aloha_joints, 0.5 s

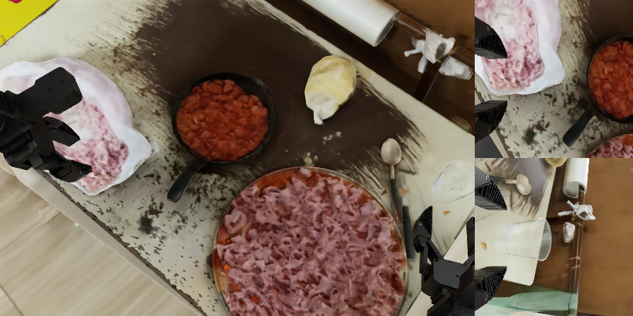R joints -17 -35 37 -91 -40 6 -15, 611 -162 48, 93 26 -27, 27 -96 0, 72. L joints 39 70 49 -130 32 79 -49, 335 464 142, 29 -16 -95, -54 -84 -2, 54. Camera 212 60 913, 32 19 -93, 52 -86 0
[0.687, 1.224, 0.862, -2.264, 0.562, 1.374, -0.861, 0.52, -0.300, -0.604, 0.650, -1.588, -0.693, 0.106, -0.258, 0.68]

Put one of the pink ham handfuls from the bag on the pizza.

[0.633, 1.698, 0.479, -1.932, 1.068, 1.162, -0.481, 0.51, -0.300, -0.604, 0.650, -1.588, -0.693, 0.106, -0.258, 0.68]
